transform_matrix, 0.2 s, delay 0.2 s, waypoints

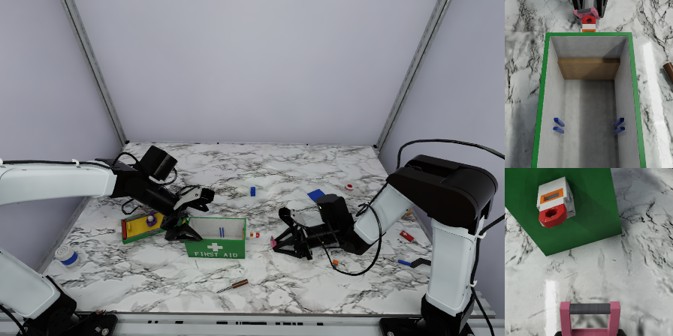R 221 -79 19, 0 91 -42, 95 -14 -29, 27. L 228 131 110, -1 -71 -71, -100 2 -1, 93. Camera -175 -1 643, 76 0 -65, 1 -100 1
right matrix: 0.321 0.947 0.004 0.221 0.394 -0.137 0.909 -0.079 0.861 -0.290 -0.418 0.019; gripper: 0.027
left matrix: -0.017 -1.000 -0.006 0.228 -0.708 0.016 -0.706 0.131 0.706 -0.007 -0.708 0.110; gripper: 0.093

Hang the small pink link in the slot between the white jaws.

right matrix: 0.044 0.992 -0.118 0.237 0.289 0.100 0.952 -0.062 0.956 -0.076 -0.282 0.035; gripper: 0.000
left matrix: -0.014 -1.000 -0.009 0.228 -0.716 0.016 -0.698 0.131 0.698 -0.004 -0.716 0.110
